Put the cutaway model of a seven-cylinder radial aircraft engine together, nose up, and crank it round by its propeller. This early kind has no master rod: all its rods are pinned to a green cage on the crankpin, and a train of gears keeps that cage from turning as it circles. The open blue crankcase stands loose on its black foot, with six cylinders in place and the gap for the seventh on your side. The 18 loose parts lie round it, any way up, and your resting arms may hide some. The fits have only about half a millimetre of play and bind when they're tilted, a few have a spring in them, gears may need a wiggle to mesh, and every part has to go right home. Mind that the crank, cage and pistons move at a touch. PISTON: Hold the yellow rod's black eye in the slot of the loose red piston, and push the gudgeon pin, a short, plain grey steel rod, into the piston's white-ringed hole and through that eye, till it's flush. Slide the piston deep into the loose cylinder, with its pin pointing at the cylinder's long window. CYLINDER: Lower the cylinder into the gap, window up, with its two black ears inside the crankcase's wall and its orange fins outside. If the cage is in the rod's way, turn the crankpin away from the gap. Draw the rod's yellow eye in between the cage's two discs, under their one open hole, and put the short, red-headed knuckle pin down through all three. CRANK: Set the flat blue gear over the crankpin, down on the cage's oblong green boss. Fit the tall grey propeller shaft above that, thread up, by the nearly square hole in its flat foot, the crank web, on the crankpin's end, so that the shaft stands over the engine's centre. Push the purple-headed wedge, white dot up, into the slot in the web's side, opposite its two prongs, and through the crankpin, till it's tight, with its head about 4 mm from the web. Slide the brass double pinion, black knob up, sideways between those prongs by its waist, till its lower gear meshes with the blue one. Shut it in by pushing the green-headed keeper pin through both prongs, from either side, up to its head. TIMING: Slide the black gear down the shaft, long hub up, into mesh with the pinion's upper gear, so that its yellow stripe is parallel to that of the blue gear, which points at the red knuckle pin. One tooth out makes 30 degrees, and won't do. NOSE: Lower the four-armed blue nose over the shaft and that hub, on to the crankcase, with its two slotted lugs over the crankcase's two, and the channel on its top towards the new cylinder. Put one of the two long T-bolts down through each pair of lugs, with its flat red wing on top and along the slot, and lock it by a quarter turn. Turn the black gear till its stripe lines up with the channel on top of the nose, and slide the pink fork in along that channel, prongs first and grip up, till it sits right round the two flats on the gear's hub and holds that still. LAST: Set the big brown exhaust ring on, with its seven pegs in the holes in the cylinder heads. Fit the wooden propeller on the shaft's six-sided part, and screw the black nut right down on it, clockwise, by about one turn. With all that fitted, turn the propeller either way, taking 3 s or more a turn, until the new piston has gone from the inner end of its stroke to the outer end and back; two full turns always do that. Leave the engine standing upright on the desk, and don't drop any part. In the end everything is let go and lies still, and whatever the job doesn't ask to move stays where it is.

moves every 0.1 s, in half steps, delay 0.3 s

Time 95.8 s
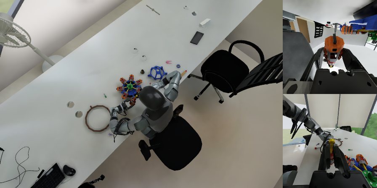C572 R486761327413493451451500587005e563742364 L484783326586515548451500587043e454749270

hold
hold
R497502500
R497506500
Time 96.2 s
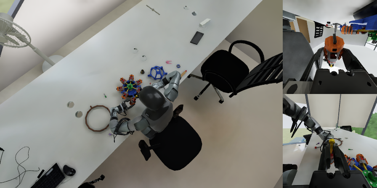C572 R486762327413493451450500587005e563743364 L484783326586515548451500587043e454749270

R496508499
R497510500
R499508499
R499508499
R500512497
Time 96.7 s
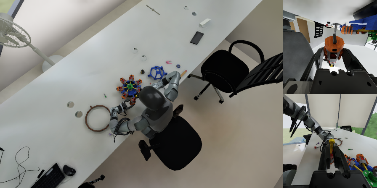C572 R486763327413493451451500587005e562743364 L484783326586515548451500587043e454749270

R500512497
R498514496
R500500500500500500495
L504498501
